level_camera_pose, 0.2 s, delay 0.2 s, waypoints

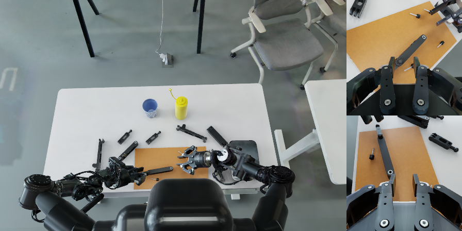R 24 1194 287, -73 67 11, 14 -1 99, 32. L -148 1188 236, 65 68 34, 72 -41 -56, 37. Camera 1272, -1 91 41, 100 1 0
R506798322427567511514499599032 L463797309565568534572459444037

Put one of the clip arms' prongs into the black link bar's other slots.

R526793327440567545565508575034 L464794309560575528572434522038
